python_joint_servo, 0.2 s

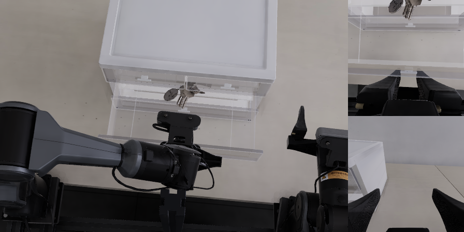R joints 7 0 1 -4 18 1, 180 -305 193, 97 -4 -25, -3 -100 6, 99. L joints -89 102 -64 24 59 -99, 99 -17 111, 35 2 -94, 0 -100 -3, 28. Camera -131 -27 978, 34 3 -94, 9 -100 0
right.servo_j([0.117, 0.000, 0.014, -0.069, 0.310, 0.021])
right.gripper.move(0.099)
left.servo_j([-1.561, 1.777, -1.116, 0.424, 1.027, -1.734])
left.gripper.move(0.028)

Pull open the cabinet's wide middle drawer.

left.servo_j([-1.577, 1.767, -1.123, 0.243, 1.044, -1.634])
left.gripper.move(0.017)
